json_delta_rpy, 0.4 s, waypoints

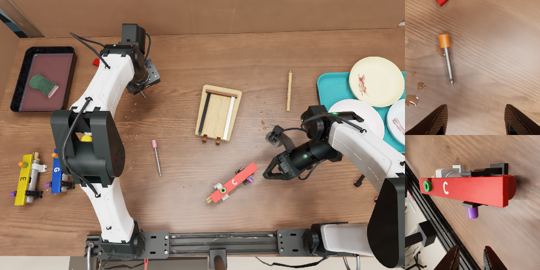R 181 -132 102, -28 65 -71, 37 -61 -70, 20. L 490 233 89, 29 5 -96, 44 -89 9, 45. Camera 63 38 795, 33 2 -95, -2 -100 -3

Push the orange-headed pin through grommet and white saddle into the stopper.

{"right": {"position": {"x": -0.1, "y": 0.2, "z": -0.1}, "grip": 0.20}, "left": {"position": {"x": 23.5, "y": 42.3, "z": -9.4}, "rotation": {"roll": 5.1, "pitch": -0.1, "yaw": 8.8}}}
